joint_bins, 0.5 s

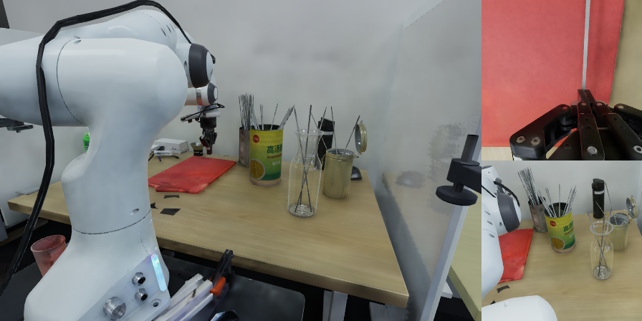R joints 23 69 0 -46 -1 115 107, 729 315 61, -1 0 -100, 100 10 -1, 3. Camera -218 -335 386, 85 43 -31, 45 -89 0

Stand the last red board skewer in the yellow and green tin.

136 92 123 84 110 138 131 0
